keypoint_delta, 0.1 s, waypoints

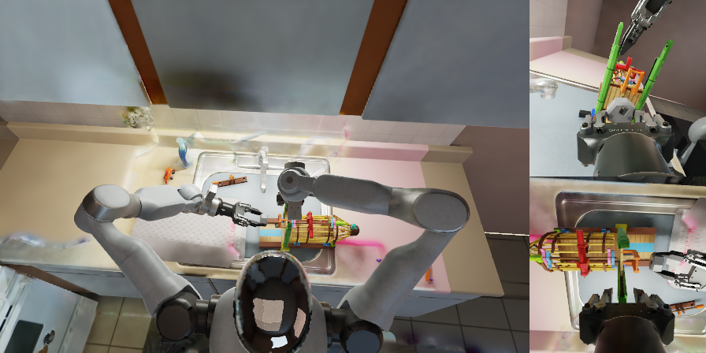R 93 1015 500, 0 97 26, -100 -1 2, 39. L 1 1113 484, 93 33 -14, -4 -28 -96, 51. Camera 1228, 1 85 52, 100 -1 0

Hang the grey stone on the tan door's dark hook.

R500533508497500498506501498 L507517492507495539503479459
